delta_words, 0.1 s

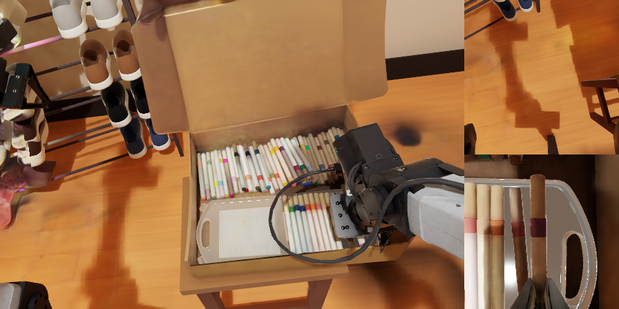R 160 545 280, 4 93 37, 100 -7 6, 9. L -386 310 400, 7 88 46, 99 1 -16, 98. Camera 589, -9 77 63, 99 11 0

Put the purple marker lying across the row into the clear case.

R right 1 down 4 near 1 tipaway 0 close 5 L right 0 open 1
